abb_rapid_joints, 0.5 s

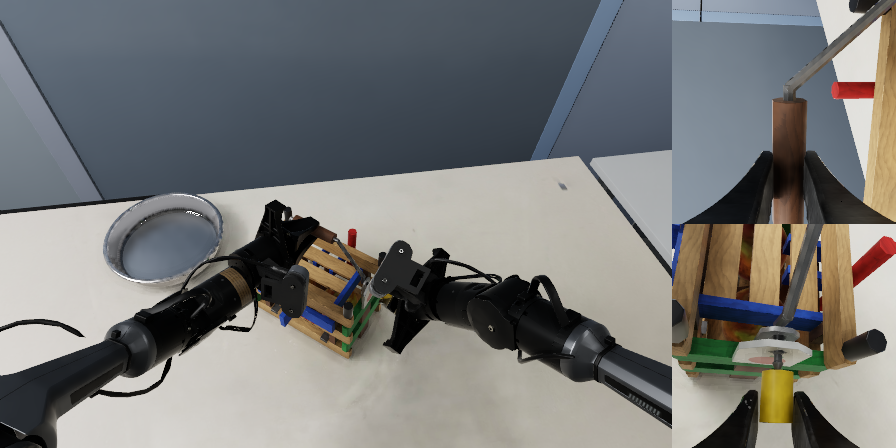R joints 30 85 -49 3 20 -32, 346 -112 153, 52 39 -76, 78 -59 23, 16. L joints -20 105 -55 37 -36 61, 427 5 232, 66 -72 -20, -16 12 -98, 17. Camera 0 7 746, 65 -7 -76, -10 -99 0
T_ROB_R: MoveAbsJ [30.2,84.9,-49.4,3.2,20.2,-32.2], vmax, fine, tool0;
T_ROB_R: g_MoveTo 16.5;
T_ROB_L: MoveAbsJ [-19.8,105.1,-55.2,37.2,-36.2,60.5], vmax, fine, tool0;
T_ROB_L: g_MoveTo 17.5;

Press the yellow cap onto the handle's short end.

T_ROB_R: MoveAbsJ [30.6,85.3,-50.2,2.9,19.8,-32.6], vmax, fine, tool0;
T_ROB_R: g_MoveTo 1.0;
T_ROB_L: MoveAbsJ [-20.1,104.9,-54.9,36.6,-36.2,60.5], vmax, fine, tool0;
T_ROB_L: g_MoveTo 3.5;
